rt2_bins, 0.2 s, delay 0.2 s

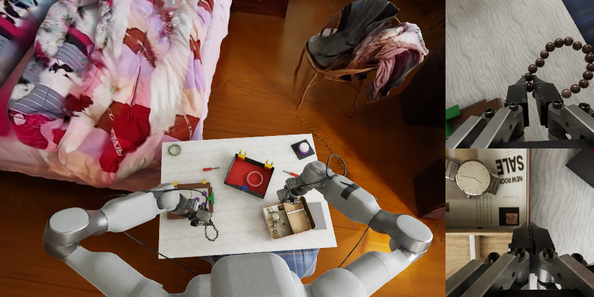R 400 -239 74, -5 25 -97, 98 19 0, 2. L 315 93 112, -17 -48 -86, -94 34 0, 8. Camera 49 49 1391, 44 -2 -90, -6 -100 -1

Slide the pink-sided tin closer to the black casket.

0 125 147 129 129 128 121 255 128 128 128 128 128 128 255
